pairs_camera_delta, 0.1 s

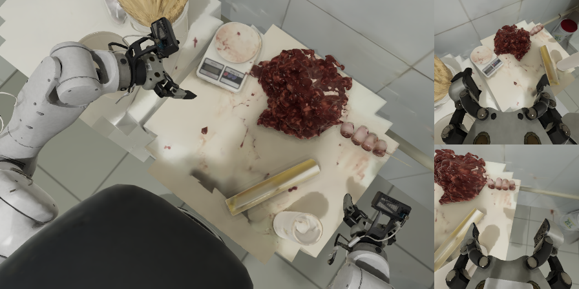R 385 154 793, 40 -56 72, 88 45 -13, 121. L -71 -171 738, 80 -16 57, 35 91 -23, 121. Camera 996, 0 -21 -98

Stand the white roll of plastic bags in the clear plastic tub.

R: position x=+20 y=+14 z=-9 rotation rx=-0.2 ry=+0.3 rz=+0.2 | L: position x=+19 y=+32 z=-1 rotation rx=+0.0 ry=+2.3 rz=+5.5
